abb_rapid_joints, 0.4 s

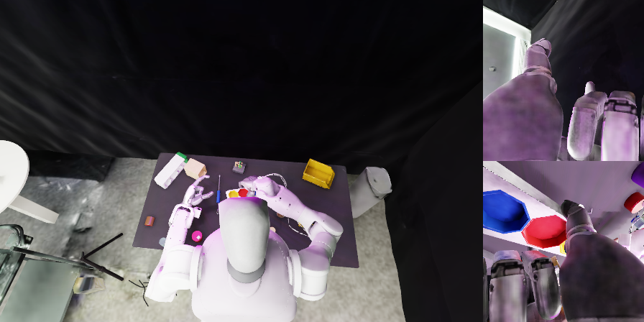R joints 55 -30 26 96 -106 38 -27, 419 14 99, -16 15 -98, -95 -30 11, 62, tips -51 -61 200, -51 -139 201, -25 -78 97, -4 -80 91, 14 -85 82. L joints -4 -26 87 95 -78 6 29, 416 191 197, 29 -94 15, 96 29 -2, 79, tips -53 59 195, -55 153 195, -22 83 95, -3 85 90, 15 90 78. Camera -93 -1 1357, 50 3 -87, 4 -100 -1
T_ROB_R: MoveAbsJ [54.9,-29.6,25.5,96.4,-106.0,38.0,-26.6], vmax, fine, tool0;
T_ROB_R: g_MoveTo 62.5;
T_ROB_R: Set_thumb [-51.4,-60.8,200.2];
T_ROB_R: Set_index [-51.2,-138.8,200.9];
T_ROB_R: Set_middle [-25.4,-78.4,96.9];
T_ROB_R: Set_ring [-4.4,-79.9,90.6];
T_ROB_R: Set_little [14.0,-84.5,81.7];
T_ROB_L: MoveAbsJ [-3.7,-26.4,87.3,94.5,-78.1,5.5,28.6], vmax, fine, tool0;
T_ROB_L: g_MoveTo 78.8;
T_ROB_L: Set_thumb [-52.9,59.0,195.3];
T_ROB_L: Set_index [-54.7,153.4,194.6];
T_ROB_L: Set_middle [-22.2,83.3,95.4];
T_ROB_L: Set_ring [-3.1,84.9,89.6];
T_ROB_L: Set_little [15.3,90.0,78.1];

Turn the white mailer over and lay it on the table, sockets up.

T_ROB_R: MoveAbsJ [57.5,-30.7,22.2,99.6,-111.7,39.0,-33.1], vmax, fine, tool0;
T_ROB_R: g_MoveTo 47.6;
T_ROB_L: g_MoveTo 81.5;
T_ROB_L: Set_thumb [-52.9,59.1,195.3];
T_ROB_L: Set_index [-54.7,153.3,194.6];
